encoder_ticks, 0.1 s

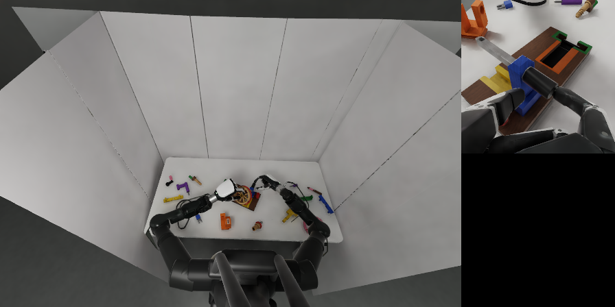R joints -36 -40 49 16 25 8 8, 536 -122 101, -15 84 -52, 98 21 6, 30, tips -8 124 177, -6 176 177, -9 119 109, -35 125 113, -59 129 105. L joints -42 41 -69 -7 23 -7 24, 417 -19 193, 11 -73 -68, 26 -64 73, 21, tips 7 128 179, 7 172 178, 12 121 112, 39 124 115, 64 129 106. Camera -107 55 1200, 64 -1 -77, 1 -100 1
1637,1598,2606,2232,2330,2140,2140,30,-8,124,177,-6,176,177,-9,119,109,-35,125,113,-59,129,105,1566,2512,1265,1965,2307,1963,2320,21,7,128,179,7,172,178,12,121,112,39,124,115,64,129,106

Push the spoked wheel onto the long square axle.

1637,1598,2606,2232,2330,2140,2140,28,-8,125,177,-6,175,177,-9,119,108,-35,125,113,-59,129,105,1534,2520,1231,1967,2480,1965,2325,0,7,128,179,7,172,178,12,121,112,39,124,115,64,129,106
